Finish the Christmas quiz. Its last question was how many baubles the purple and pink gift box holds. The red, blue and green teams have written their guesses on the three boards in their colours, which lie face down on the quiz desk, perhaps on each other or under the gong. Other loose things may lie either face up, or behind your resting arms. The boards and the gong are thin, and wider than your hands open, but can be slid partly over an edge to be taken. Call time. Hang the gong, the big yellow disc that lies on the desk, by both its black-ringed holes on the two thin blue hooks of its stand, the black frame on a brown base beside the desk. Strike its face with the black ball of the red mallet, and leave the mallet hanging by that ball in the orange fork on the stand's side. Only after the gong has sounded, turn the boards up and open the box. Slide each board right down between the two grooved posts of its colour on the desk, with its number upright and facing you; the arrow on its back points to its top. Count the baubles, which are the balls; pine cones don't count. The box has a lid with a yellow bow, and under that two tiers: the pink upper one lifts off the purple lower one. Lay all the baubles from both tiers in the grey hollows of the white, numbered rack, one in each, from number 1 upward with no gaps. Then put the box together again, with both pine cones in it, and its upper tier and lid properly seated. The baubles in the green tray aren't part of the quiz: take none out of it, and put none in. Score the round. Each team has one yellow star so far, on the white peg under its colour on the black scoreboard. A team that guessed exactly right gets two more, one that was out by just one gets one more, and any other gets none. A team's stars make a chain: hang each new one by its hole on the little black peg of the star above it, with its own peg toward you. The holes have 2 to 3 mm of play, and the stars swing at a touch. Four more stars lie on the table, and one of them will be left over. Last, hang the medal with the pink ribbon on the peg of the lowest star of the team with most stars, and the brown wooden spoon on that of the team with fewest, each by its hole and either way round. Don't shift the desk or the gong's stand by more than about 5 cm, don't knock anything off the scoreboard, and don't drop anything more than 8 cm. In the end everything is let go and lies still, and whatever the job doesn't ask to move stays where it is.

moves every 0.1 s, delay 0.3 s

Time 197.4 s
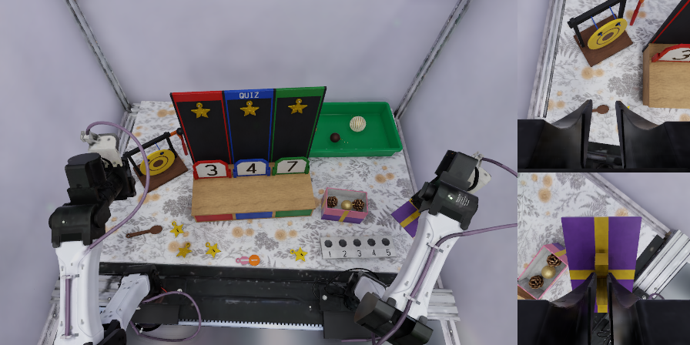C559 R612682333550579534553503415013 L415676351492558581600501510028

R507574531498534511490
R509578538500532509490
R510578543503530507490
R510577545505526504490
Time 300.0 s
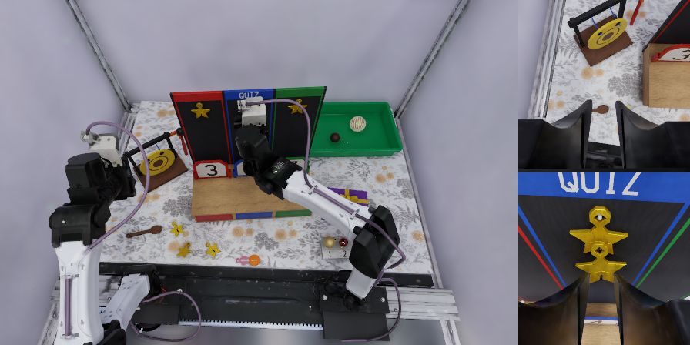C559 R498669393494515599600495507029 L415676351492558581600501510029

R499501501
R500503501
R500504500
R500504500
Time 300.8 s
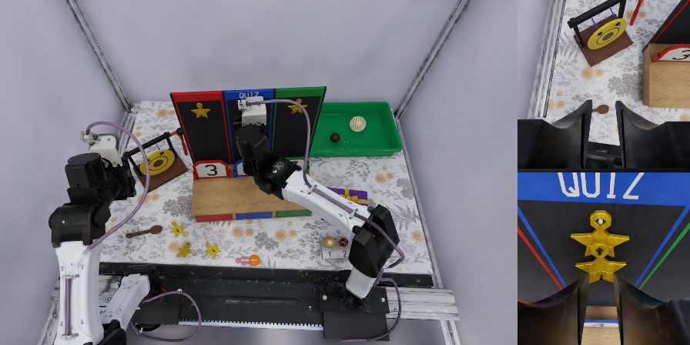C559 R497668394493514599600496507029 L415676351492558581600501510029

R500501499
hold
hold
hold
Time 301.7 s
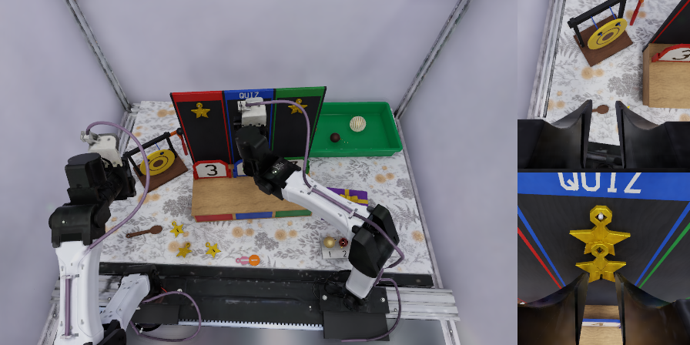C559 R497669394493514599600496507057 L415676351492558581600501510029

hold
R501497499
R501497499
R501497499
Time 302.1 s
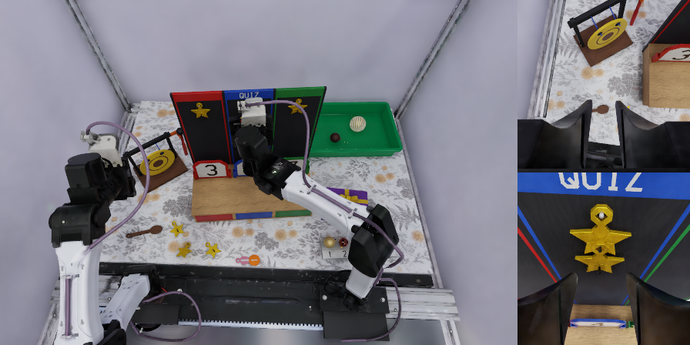C559 R497670394494515599600495507058 L415676351492558581600501510029

R500498499
hold
hold
hold
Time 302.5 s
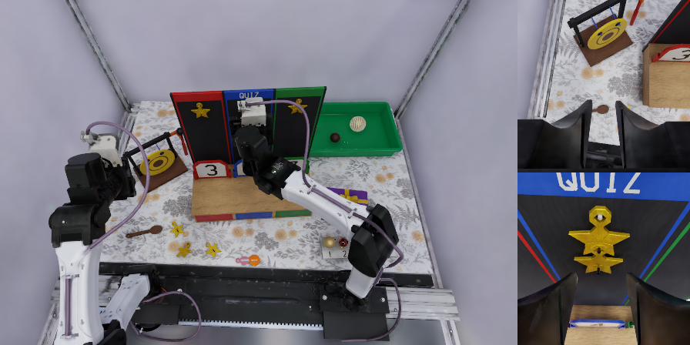C559 R498669394494514599600495506058 L415676351492558581600501510029

hold
R501498490 L503512499495498498500
R502497480 L507524497491495496500
R504496470 L514547493482489493506
R506494461 L518567489473484490506
R516492460 L520582484467478488509
R523493462499502501500 L518587482464474488505
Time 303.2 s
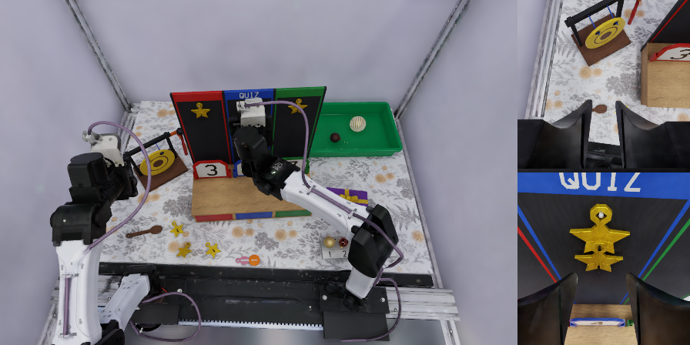C559 R497669392495515599600495506058 L417677351493559580600499510029

R540499468495504501500 L519588479464472488509
R552506472492505501500 L520585478464471488506
R569513472489506500500 L520579479467472489508
R582517471486507500500 L522575480468474489500
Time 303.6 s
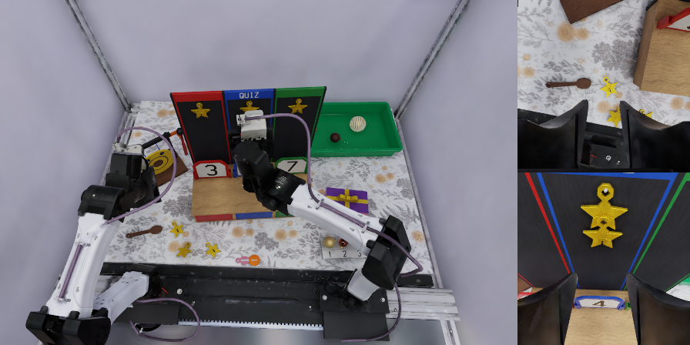C559 R498666381493514599600495508058 L425701349491583555597495524039

R589519470485507500500 L519564485478480491500
R587522468483506500500 L515554490487486493500
R583527466481504499500 L510538495496492495500
R580532465480503499500 L506528498499495497500
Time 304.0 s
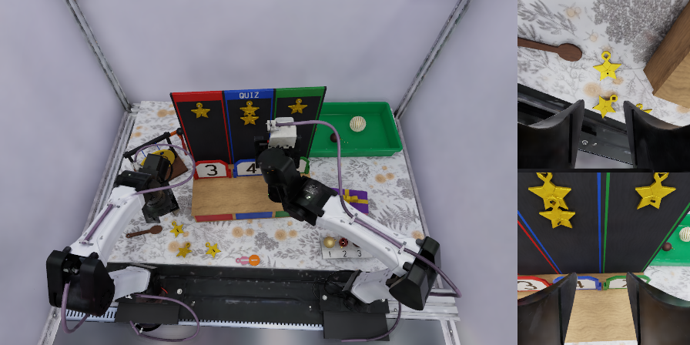C559 R517665372499521598600498501058 L430726344489598519588501547047

R579536465479502498500 L504517499500497498500
R577537463478501498500 L503510497
R573535463478500499500 L502505495
R568534464478498499500 L501504493496499500500
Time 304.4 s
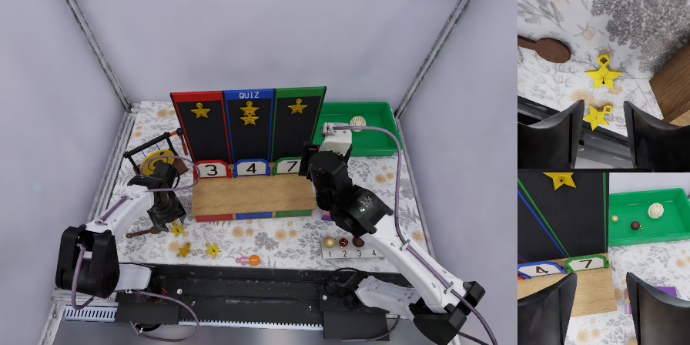C559 R546665362508531595600501491058 L432738343492599512584500554047

R553533468479495499500 L501504490495499500500
R539530473481491500500 L500504490495499500500
R519524481486488501500 L500503490496499500500
R508516487490487502500 L500503490496500500500
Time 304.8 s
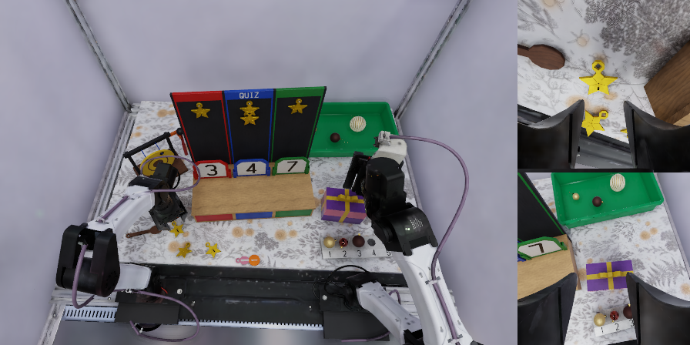C559 R574669352520545587597501477058 L433739344492599515584498555047

R496509493495487502500 L499502492496500500500
R491505497497489501500 L500501495
R491502500499492501500 L499500497
R492500501500494501500
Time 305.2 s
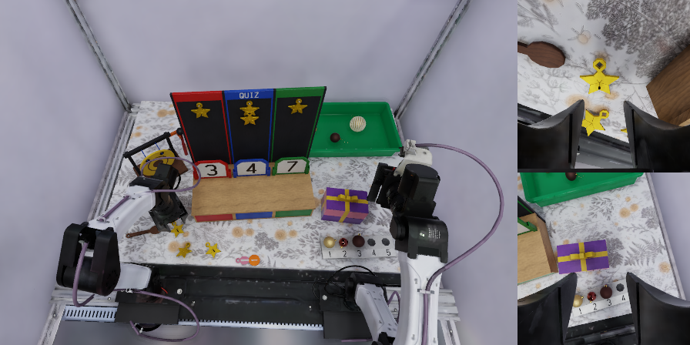C559 R586675344519557580597499478058 L433740342492599512583500555047

R494499502501495501500
R494499502501495501500
R495499502501496501500
R497499502
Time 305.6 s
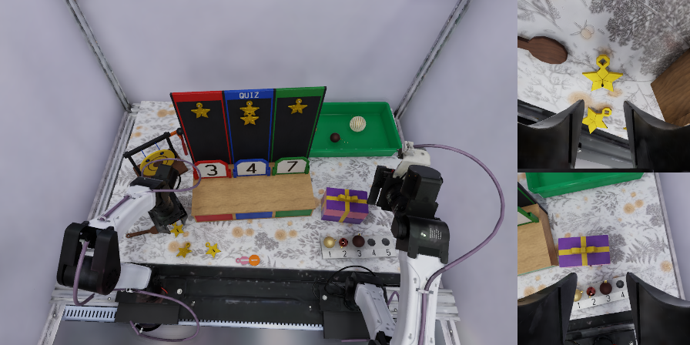C559 R585676343516558580598499481058 L433740341492599510583501555047

hold
hold
hold
hold
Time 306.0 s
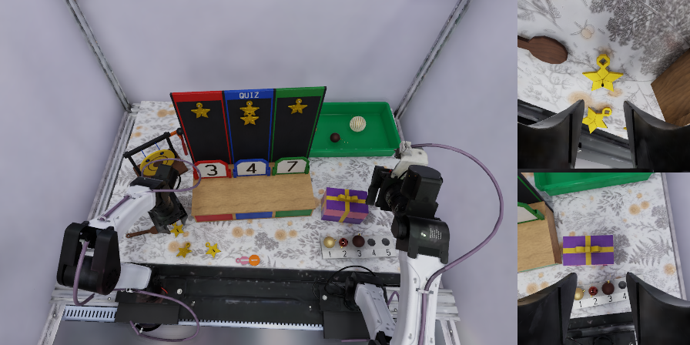C559 R583676344512558581599500485058 L433740341492599510583501555047

R502499501
hold
hold
hold
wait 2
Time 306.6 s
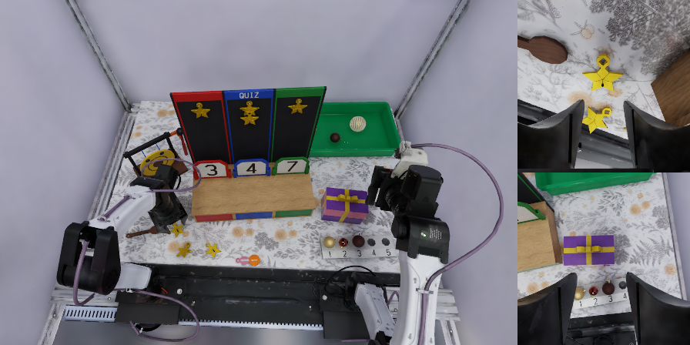C559 R583676344512558581599500485058 L433740341492599510583501555047

L500505500
L501510499
L500516497500501501500
L500521496
L500521497500502501500
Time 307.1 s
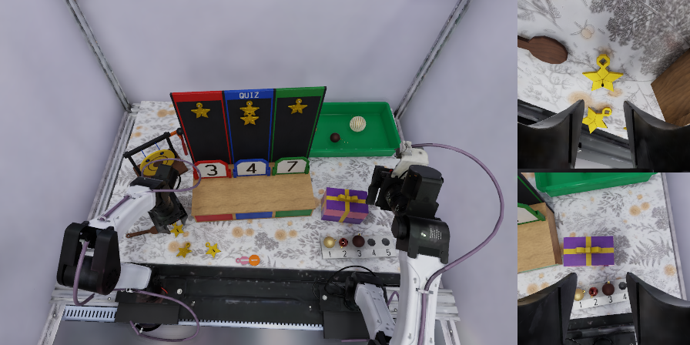C559 R583675344512557581599500485058 L433740341492599510583501555047

L500520499
L500514501
L500510502
L500506502
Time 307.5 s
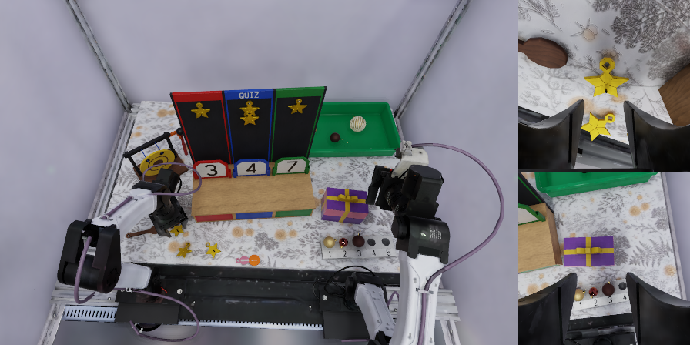C559 R583675344512557581599500485058 L433745340492599509583501555047

L500506500
L499506499
L499506498
L499505498
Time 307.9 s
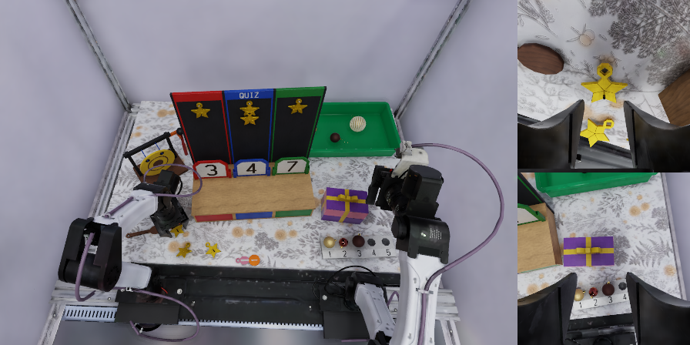C559 R583675344512557581599500485058 L433746341493599511584500555047

L499503499
hold
hold
hold
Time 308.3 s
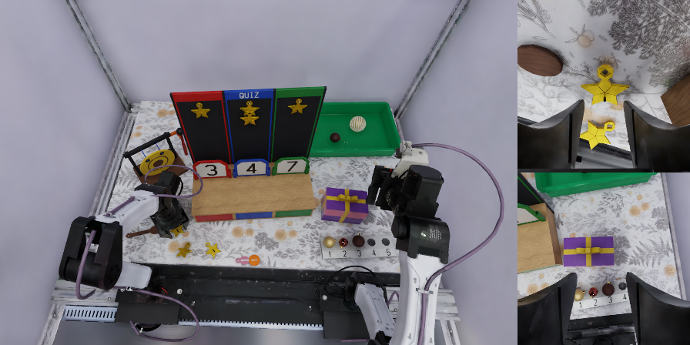C559 R583675344512557581599500485058 L433748340493599510584501554047

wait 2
L499502499
L499504499
L499505500
L500506501
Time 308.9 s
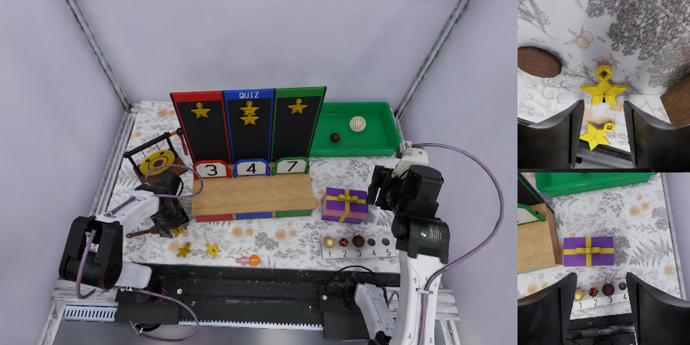C559 R583675344512557581599500485058 L433748340492599510584501554047

L500504502
L500503502
L500503502
L500503502
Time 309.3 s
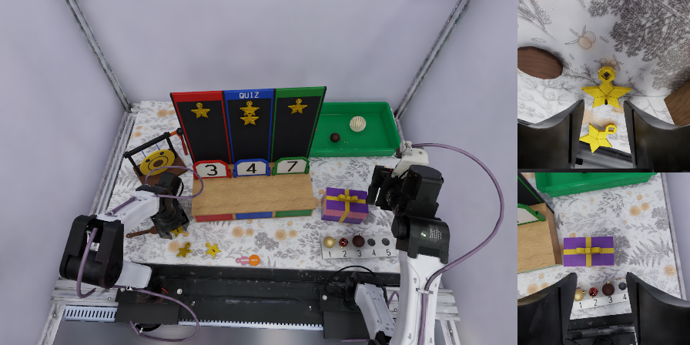C559 R583675344512557581599500485058 L433749340492599510585502553047

L500503502
L500503502
L500503502
L500503502
L500503502
L500503502
L500503502
L500503502
L500503502
L500505502
L500506502
L500506502
L500506502
L500506502
L500506502
L500506502
L500506502
L500506502
L500506502
L500506502
L500506502
L500506502
L500506502
L500506502
L500501502
L500495502
L500492502
L500489502
L501493502
L501497504
L501497504
L501496503
L501496503
L501496503
L501496503
L501496503
L501496503
L501497503
L501497503
L501497503
L500497502
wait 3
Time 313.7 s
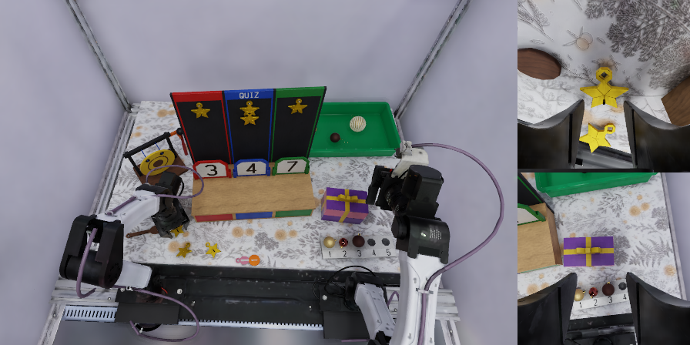C559 R583675344512557581599500485058 L433748341492599511585501553047

hold
L500503500
L500506499
L500506499
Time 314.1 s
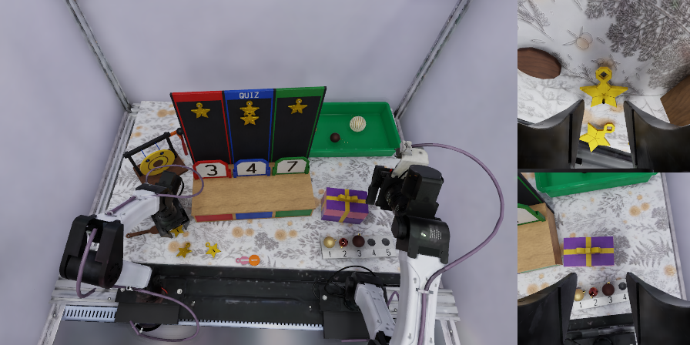C559 R583675344512557581599500485058 L433748341492599510585501553047

L500506498
L500506497
L499506497
L499506497
L499506496
L499505496
L500503498
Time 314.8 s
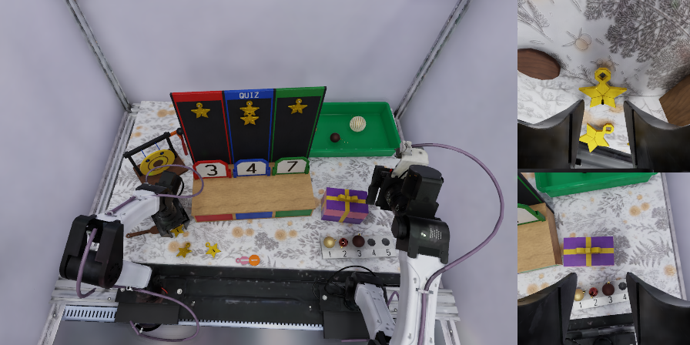C559 R583675344512557581599500485058 L433748341492599511584501554047

L500503498
L500503498
L499503498
L499503498
L500503498
L500503498
L500503498
L499503498
L500503498
L500504498
L500506498
L499506498
L500505498
L500506498
L500505498
L500505498
L500505498
L500505498
L499506498
L500506498
L500506498
L500506498
L500505498
L499506498
L500506498499500500471
L500505498499500500471
L498505496499501501478
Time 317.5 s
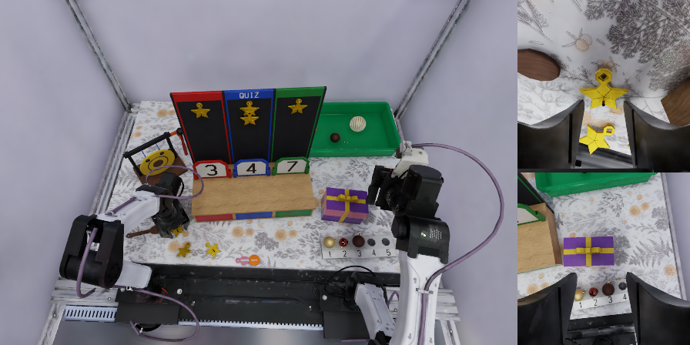C559 R583675344512557581599500485058 L433749341492599511584501554047

L498505495498500501489
L498505495498500501489
L498505495498500501489
L498495495
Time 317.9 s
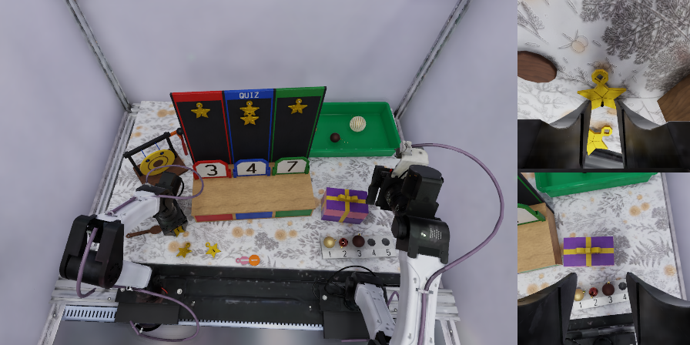C559 R583675344512557581599500485058 L434749341493599512584499554030

L498484495
L499469496499501502490
L500453498500502502490
L506436509509507505490
L511427516516512507490
L515425516520516511490
L514426515522517513490
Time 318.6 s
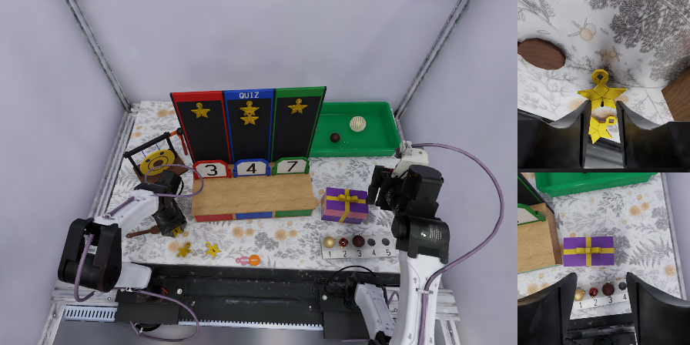C559 R583675344512557581599500485058 L434743340491599511585502553030

L513427517524516514490
L512428519526515514490
L512426522528514514490
L512425524531513514490
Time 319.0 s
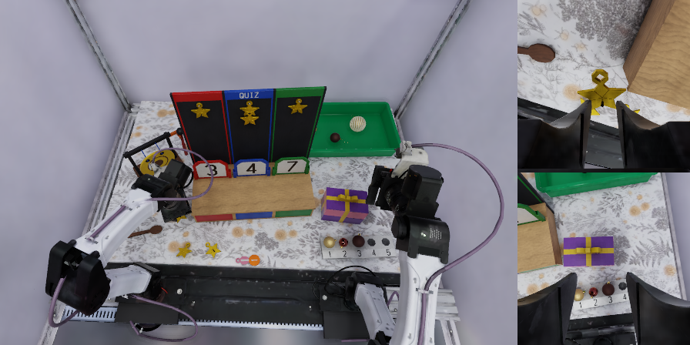C559 R583675344512557581599500485058 L441724346489594533593499536030

L512423526533512513490
L512421527534511513490
L515418531537509510490
L518415535539508508490
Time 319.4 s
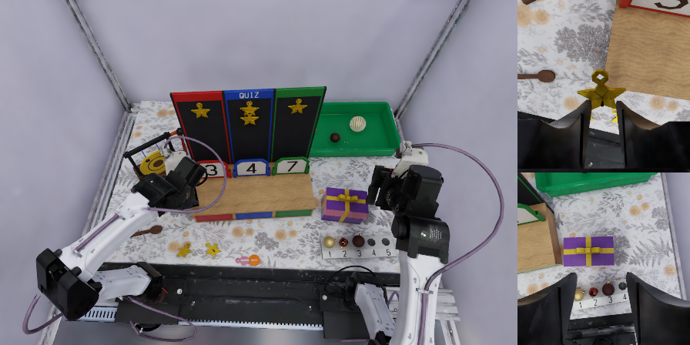C559 R583675344512557581599500485058 L448706351487581557598501520030

L521413537541506505490
L523410538542504503490
L523412537540502499490
L523415535538500496490
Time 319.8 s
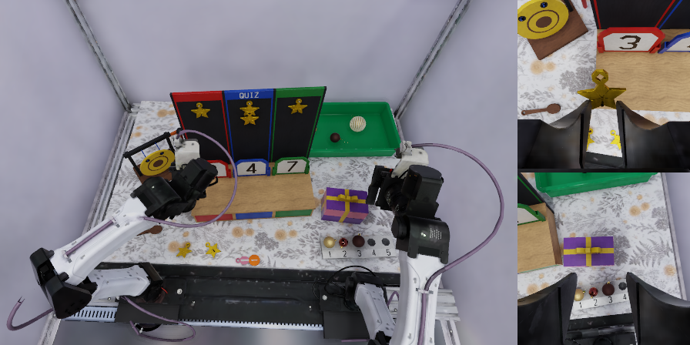C559 R583675344512557581599500485058 L455690358489560579599507508030

L515432533530499495490
L509450532523498496490
L503469532514498497490
L498482533509499498490
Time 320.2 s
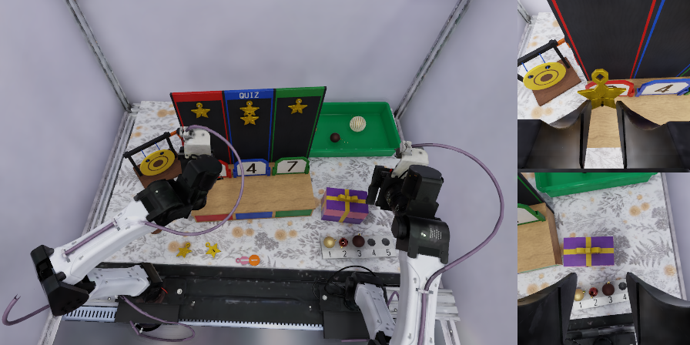C559 R583675344512557581599500485058 L463673368493532595600506505030

L496488531506499498490
L499489526505502498490
L504488516504504498490
L505487508504505498490
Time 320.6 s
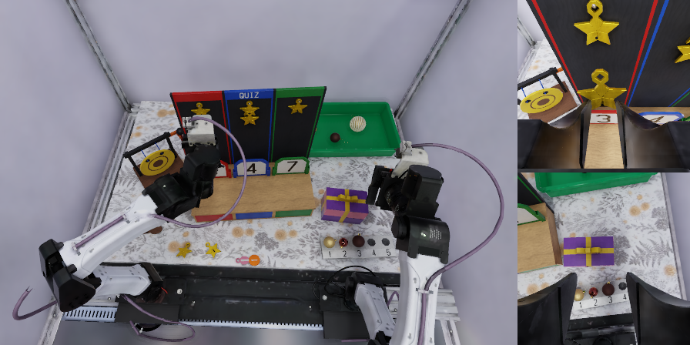C559 R583675344512557581599500485058 L465668377490520597600504509030

L505486504504504497490
L504486502504504497490
L503487502503503498490
L502487501503503498490
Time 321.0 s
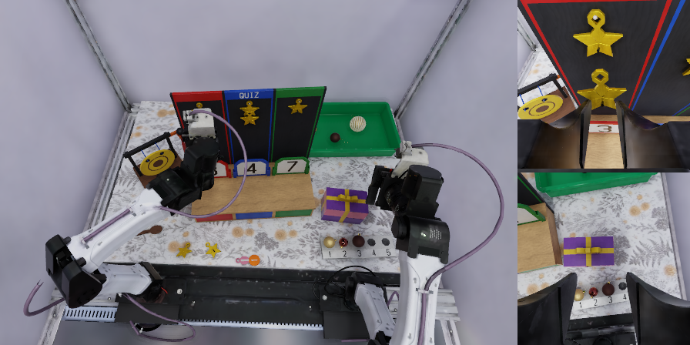C559 R583675344512557581599500485058 L464668382490519598599504509030

L501488501503502498490
L500488501503502498490
L500490500502501498490
L499491499
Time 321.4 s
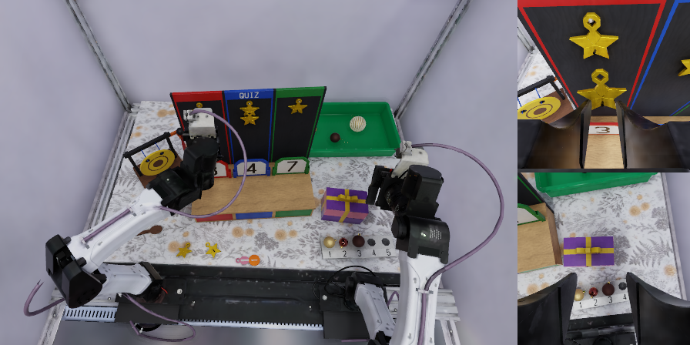C559 R583675344512557581599500485058 L465668382492518598600503508030

L499492498
L499492498
L499493499
L499496499
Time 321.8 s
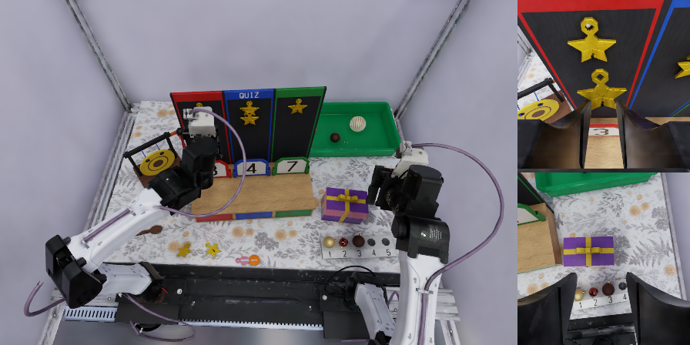C559 R583675344512557581599500485058 L465667382494518598600502506030

hold
L500503499
L500503500
L500503500
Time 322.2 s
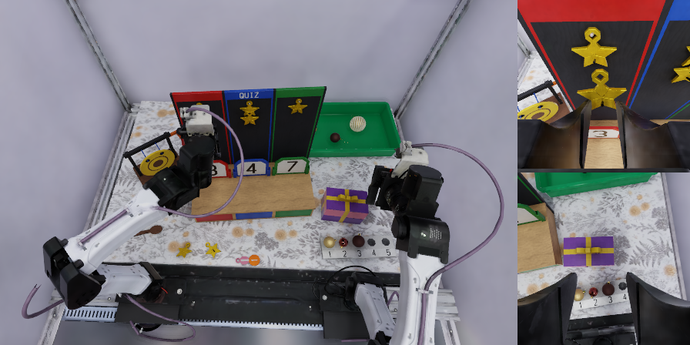C559 R583675344512557581599500485058 L465664382494516599600501506030

L500503500
L500502500
hold
hold
hold
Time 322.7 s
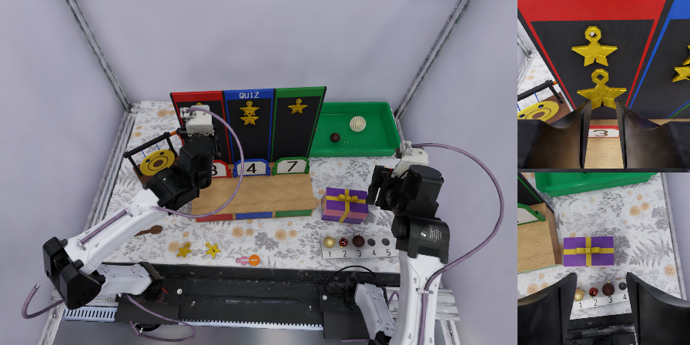C559 R583675344512557581599500485058 L465665382494516598600501506030

hold
L499502503500500501490
L497503506499501502490
L495504508499501503490
L494505510498502504490
L496506510498503505490
L498507511498504505490
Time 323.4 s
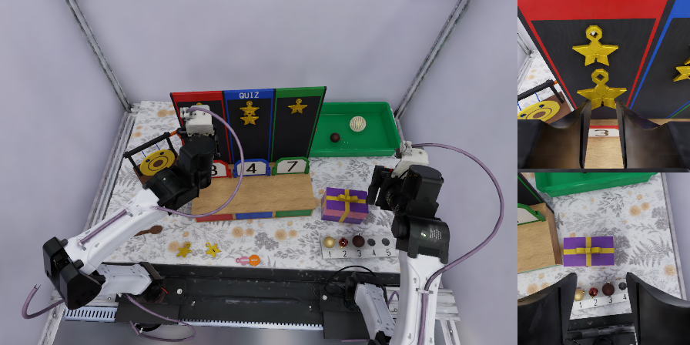C559 R583675344512557581599500485058 L464665382493517598600501507030

L500507509498504504490
L503506507499503503490
L504505505499503503490
L505504504499503502490
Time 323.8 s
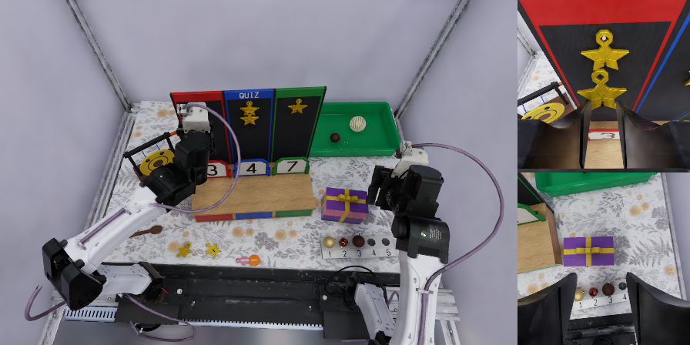C559 R583675344512557581599500485058 L461666385493518598600504506030

L504504504499502502490
L504504504
L503503504
L502501503
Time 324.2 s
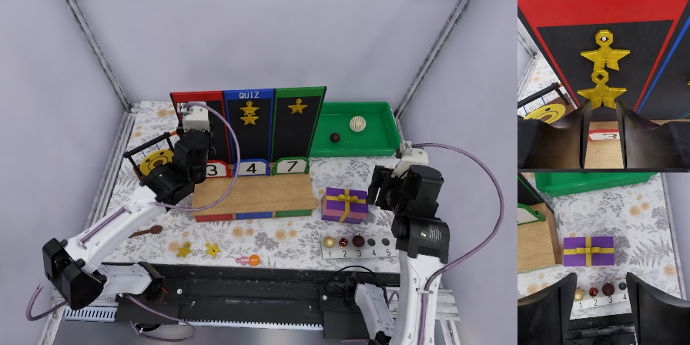C559 R583675344512557581599500485058 L462666385494519598600505505030

L500498501
L500497501
L500497500
L500497500
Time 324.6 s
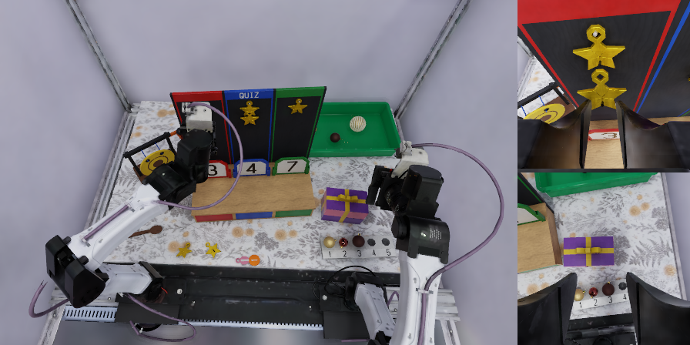C559 R583675344512557581599500485058 L463668386495520598600507504030

hold
hold
hold
hold
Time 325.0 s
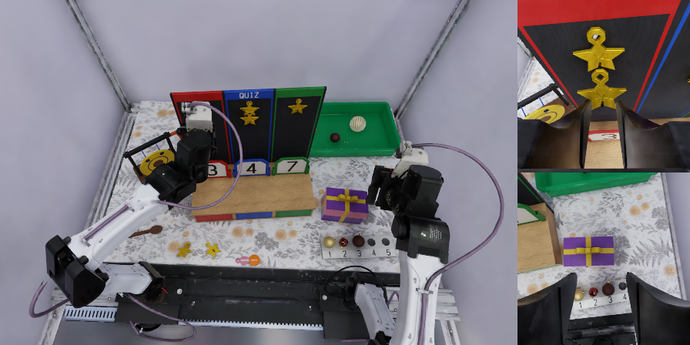C559 R583675344512557581599500485058 L463667386495519598600507504030

hold
L499501504
L498502508
L498503508
L500503506
L502503503
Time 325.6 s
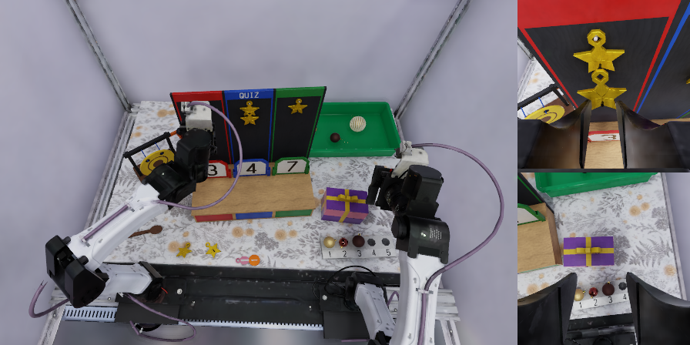C559 R583675344512557581599500485058 L462667387494519598600506504030

L502502501
L502502501
L501502501
L501502501
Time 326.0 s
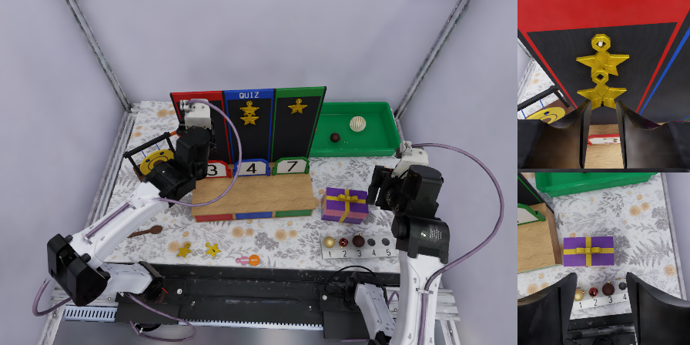C559 R583675344512557581599500485058 L462667388494519598600506505030

L501502501
L500502500
hold
hold
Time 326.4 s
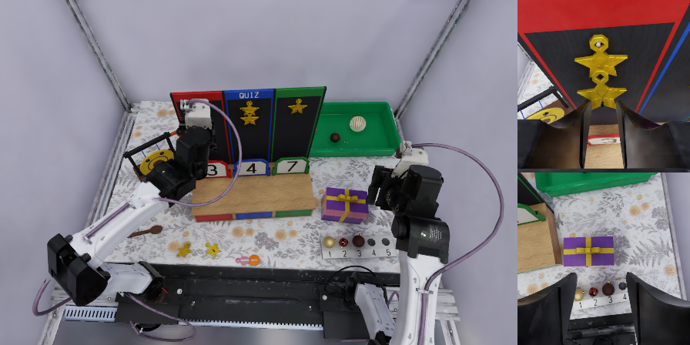C559 R583675344512557581599500485058 L462667388495519598600506504030

hold
L499501501
L499501502
L499502503501500500490
L500503504
L501503503
L501505502
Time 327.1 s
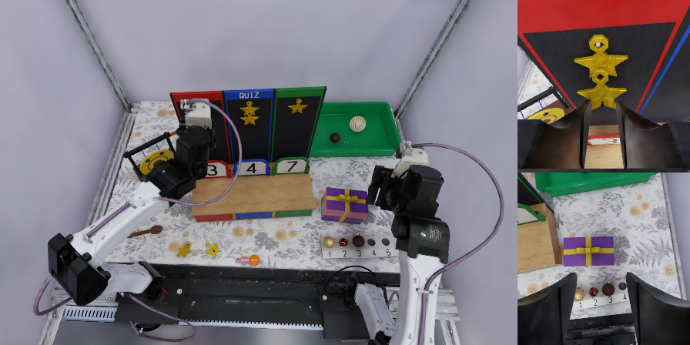C559 R583675344512557581599500485058 L462667388495519598600506504030

L501507501
L501507501
L501507501
L501507501
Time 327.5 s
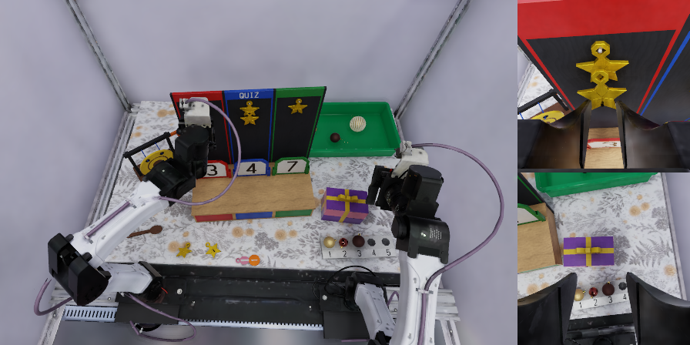C559 R583675344512557581599500485058 L462666389495517598600506504030

L501507501
L501507501
L500506500
L500506500
L499506499
L499505499
L499505499
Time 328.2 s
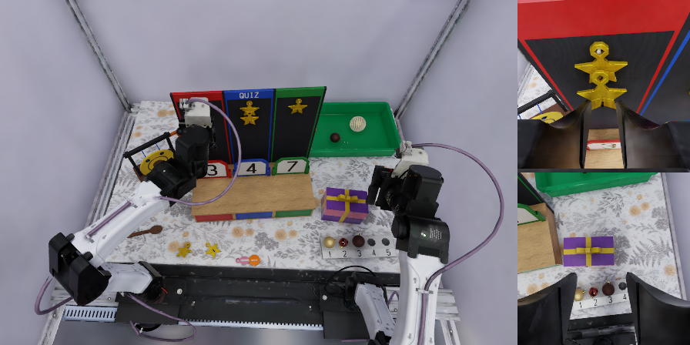C559 R583675344512557581599500485058 L462666390495517598600505504030

L499503499
L499498498
L498497497
L498497497
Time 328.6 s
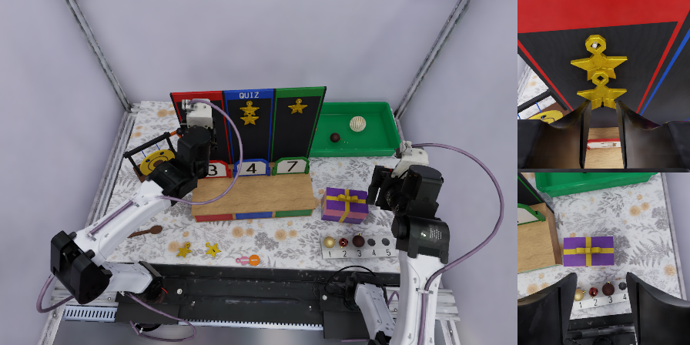C559 R583675344512557581599500485058 L463669390495518598600506504030

L498497497
L498497497
L498497497
L499497498
L499498499
L500498500
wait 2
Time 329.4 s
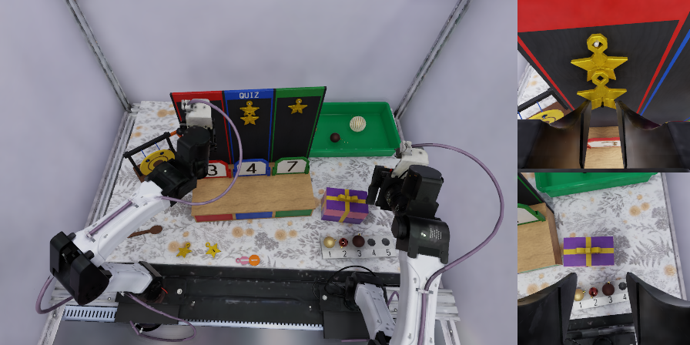C559 R583675344512557581599500485058 L462668389495518598600507504030

hold
hold
hold
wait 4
L500499501
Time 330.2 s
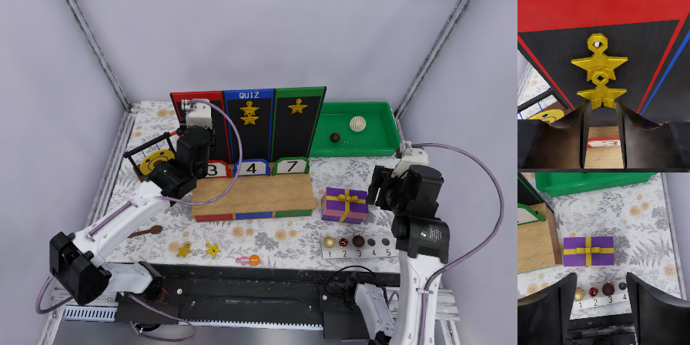C559 R583675344512557581599500485058 L462668389495519598600507504030

L500500502500501500490
L500500503
L500501504
L500501504
L501501503
L501501503
L501501502
